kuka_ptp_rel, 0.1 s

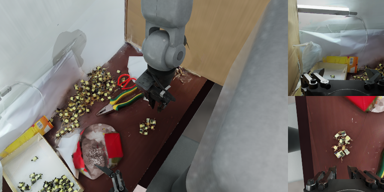R joints 50 74 -129 127 103 -19 15, 238 -121 84, -3 7 -100, 98 -21 -5, 25. L joints 124 -69 -30 -135 -7 -1 -8, 292 191 218, 94 -15 -31, -16 -99 -2, 89. Camera 122 195 842, 21 -40 -89, -89 -46 0

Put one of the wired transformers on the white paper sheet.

R: PTP_REL {A1 -0.72, A2 0.71, A3 -0.61, A4 -0.45, A5 -6.32, A6 1.03, A7 -1.52}
R: GRIP(24.0)
